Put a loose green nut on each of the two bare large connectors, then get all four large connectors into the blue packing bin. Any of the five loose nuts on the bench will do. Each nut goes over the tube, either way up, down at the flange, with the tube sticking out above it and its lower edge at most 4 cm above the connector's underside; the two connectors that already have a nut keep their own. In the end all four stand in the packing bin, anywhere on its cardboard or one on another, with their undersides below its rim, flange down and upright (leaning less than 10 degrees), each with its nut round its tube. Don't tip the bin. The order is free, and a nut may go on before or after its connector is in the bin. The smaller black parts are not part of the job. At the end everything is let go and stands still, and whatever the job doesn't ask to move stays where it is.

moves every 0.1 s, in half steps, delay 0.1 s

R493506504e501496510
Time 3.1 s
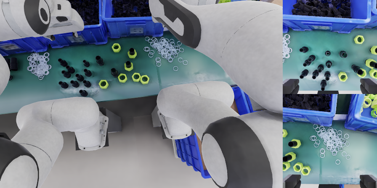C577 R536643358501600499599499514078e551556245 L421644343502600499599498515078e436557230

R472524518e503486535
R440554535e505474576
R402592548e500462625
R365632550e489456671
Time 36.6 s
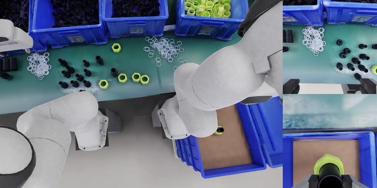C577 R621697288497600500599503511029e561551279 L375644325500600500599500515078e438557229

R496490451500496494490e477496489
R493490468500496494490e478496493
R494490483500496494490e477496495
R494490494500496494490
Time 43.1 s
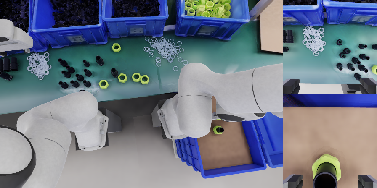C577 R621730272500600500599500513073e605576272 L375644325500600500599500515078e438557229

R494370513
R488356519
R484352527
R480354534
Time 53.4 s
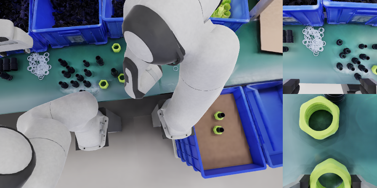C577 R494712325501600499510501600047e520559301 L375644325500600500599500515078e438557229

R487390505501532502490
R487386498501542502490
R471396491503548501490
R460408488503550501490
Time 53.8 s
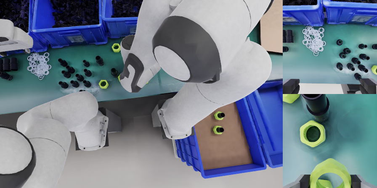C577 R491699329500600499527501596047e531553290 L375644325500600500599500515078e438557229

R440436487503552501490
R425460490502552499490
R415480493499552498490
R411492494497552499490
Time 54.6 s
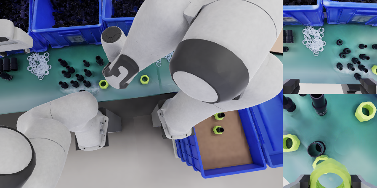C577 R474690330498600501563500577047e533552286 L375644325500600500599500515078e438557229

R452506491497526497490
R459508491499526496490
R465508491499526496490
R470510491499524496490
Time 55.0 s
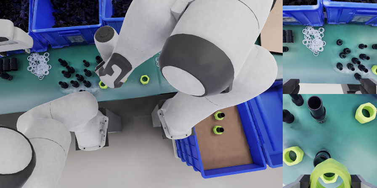C577 R467691330498600500574501567047e529553289 L375644325500600500599500515078e438557229

R472510493499522496490
R476508491499520496490
R480512492501516496490
R484514491501512496490
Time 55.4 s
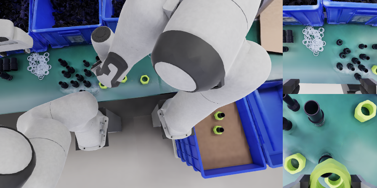C577 R464692330498600500580502560047e526554290 L375644325500600500599500515078e438557229

R488512489501508496490
R490508491
R491504492
R491500492
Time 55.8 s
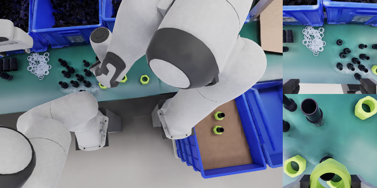C577 R464694330499600499582501557047e525554292 L375644325500600500599500515078e438557229

R491498492
R494498494
R496500495
hold
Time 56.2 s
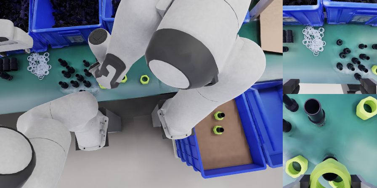C577 R463694329499600500582501557047e524554291 L375644325500600500599500515078e438557229

hold
R503500503
R503500503
hold
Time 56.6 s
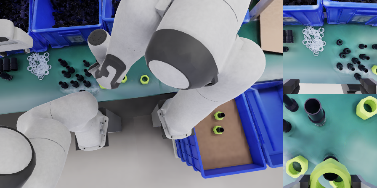C577 R463694329500600500583500556047e524554291 L375644325500600500599500515078e438557229

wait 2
R500506500
R500512500
R498514501
R498518501
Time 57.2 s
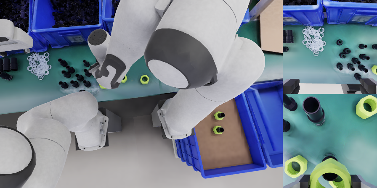C577 R463695329501600500582500557047e524555292 L375644325500600500599500515078e438557229

R496520501
R495520504
R495522504
R494522502
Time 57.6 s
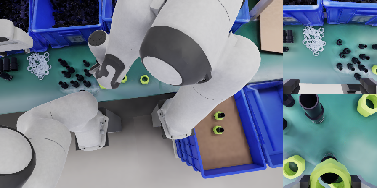C577 R463697329502600499582499557047e522556294 L375644325500600500599500515078e438557229

R494520502
R494518502
R496516501
R494512502502500506490
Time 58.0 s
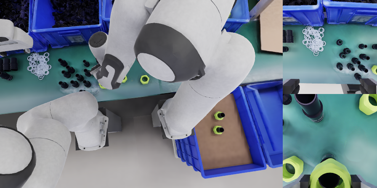C577 R464699329502600499582499557047e520557295 L375644325500600500599500515078e438557229

R494508502502500506490
R494504502502500506490
R494502502504500505490
R494502502504500505490
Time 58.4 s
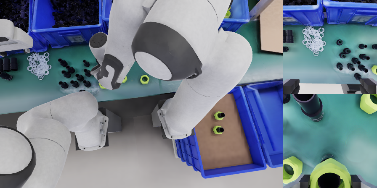C577 R463700329502600499582499557047e519557296 L375644325500600500599500515078e438557229

hold
hold
hold
R503500497
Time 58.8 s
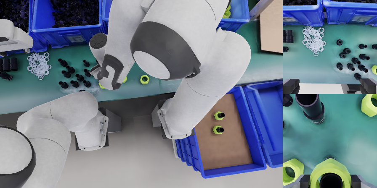C577 R462701329500600500582500557047e519557296 L375644325500600500599500515078e438557229

R505500496
R503498497
R504498499
hold
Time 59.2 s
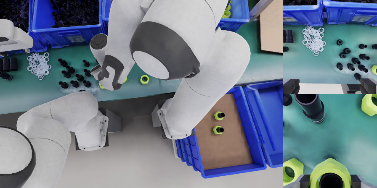C577 R463701329500600500582500557047e518557296 L375644325500600500599500515078e438557229

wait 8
R502500499
R502502499
R502504499
R500506500
R500508500
R498510501
R498516501
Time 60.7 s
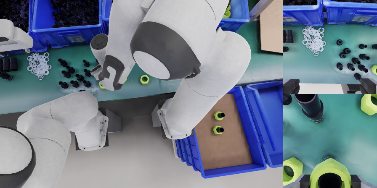C577 R463701329500600500582500557047e519557296 L375644325500600500599500515078e438557229

R496520501
R496526499
R496532499
R496532499
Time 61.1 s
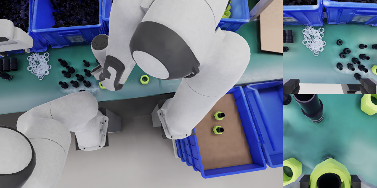C577 R463702329500600501582500557047e518558296 L375644325500600500599500515078e438557229

R494534502
R494534502
R492532503
R492534503
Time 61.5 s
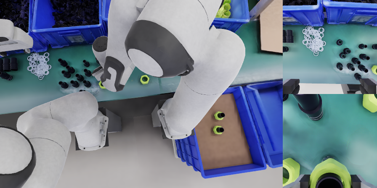C577 R464704329500600501582500557047e516559298 L375644325500600500599500515078e438557229

R492534503
R494536502
R496538501
R498538501497502497514
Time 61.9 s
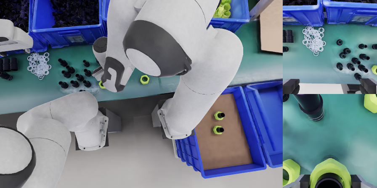C577 R463704329499600502582500558047e515559298 L375644325500600500599500515078e438557229

R498536501497502497514
R496532501497502497512
R493524504
R489518506
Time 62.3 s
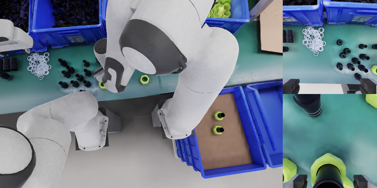C577 R464707328500600501582500557059e514560300 L375644325500600500599500515078e438557229

R489514506
R491512505
R495508504
R498496501500500500505
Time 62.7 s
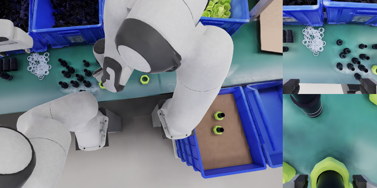C577 R463709329500600500582500557059e512562301 L375644325500600500599500515078e438557229

R500486500500500500505
R502482499
R504476499
R505472496
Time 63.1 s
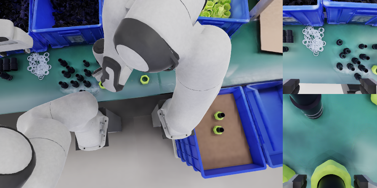C577 R462709329500600500582500557062e511562301 L375644325500600500599500515078e438557229

R505470496
R507464496
R509462495
R510464492
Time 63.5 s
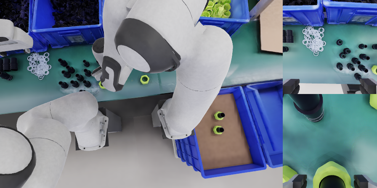C577 R462708330499600501582500557062e512562301 L375644325500600500599500515078e438557229

R512470492
R513474489
R515478488
R515480488
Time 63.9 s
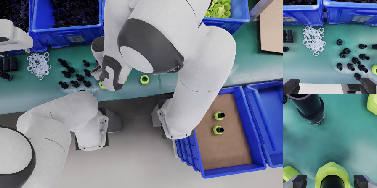C577 R461706331499600501582500557062e513561300 L375644325500600500599500515078e438557229

R515480488
R513480489
R512484492
R509490497
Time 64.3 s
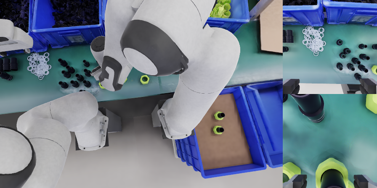C577 R462704329500600500583499556062e515559298 L375644325500600500599500515078e438557229

R506496500
R503502503
R499506503
R497506503
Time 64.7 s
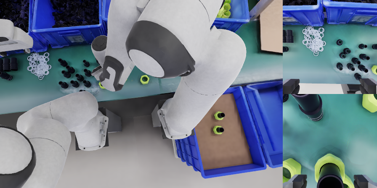C577 R463703329500600500582500557062e517558297 L375644325500600500599500515078e438557229

R496506501
R496506501
R496506501
R496506501
R496506501
R496506501
R496504501
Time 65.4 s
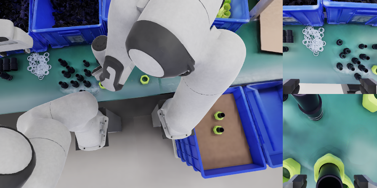C577 R464703329501600500582500557062e517558297 L375644325500600500599500515078e438557229

R494502502
R494502502
R494500502
hold
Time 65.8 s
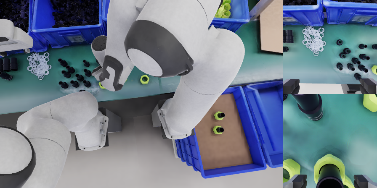C577 R463704329501600500582500557062e516559298 L375644325500600500599500515078e438557229

hold
hold
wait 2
R502500499501500502460
R500500500501500502460
